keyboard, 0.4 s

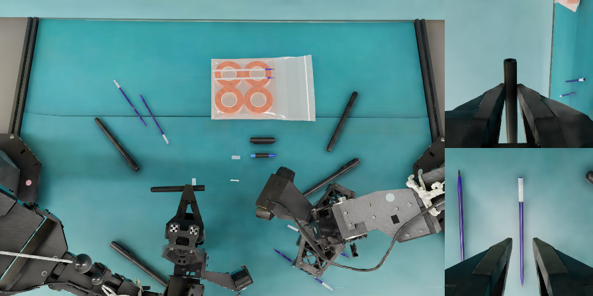R 165 757 74, -3 100 1, 46 0 89, 16. L -55 698 137, 11 -1 99, -4 100 1, 9. Camera 801, 0 95 30, 100 0 0

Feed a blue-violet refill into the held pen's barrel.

R> f5 w1 L> x9
